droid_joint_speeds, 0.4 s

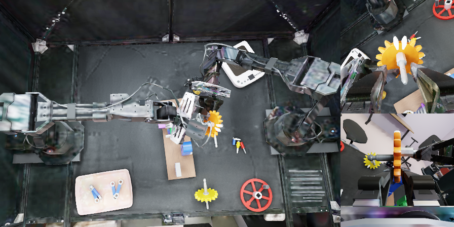R joints -36 16 15 66 105 18, 22 -109 232, -96 18 -19, 3 80 61, 10. L joints 1 7 0 -6 30 38, -1 -88 275, -3 -79 -62, -86 34 -39, 33. Camera -158 24 1053, 23 -1 -97, -4 -100 0

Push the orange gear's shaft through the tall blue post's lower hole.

[0.00, 0.00, 0.00, 0.00, 0.00, 0.00, 1.00, 0.00, 0.09, -0.06, 0.00, -0.03, 0.00, 0.39]
